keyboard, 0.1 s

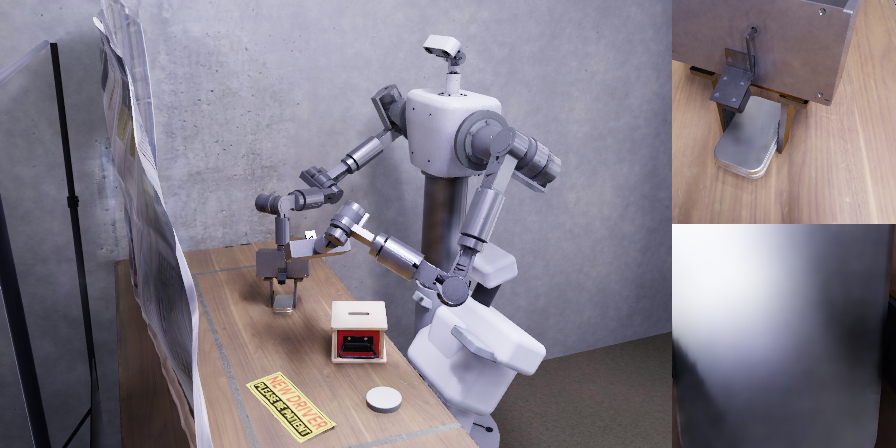R -165 908 1752, 0 99 -17, -100 1 4, 63. L -90 698 1647, -29 50 81, 94 0 33, 82. Camera 924, 0 34 94, 100 0 0

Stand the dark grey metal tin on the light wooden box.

R> d1 r9 x41 L> x1
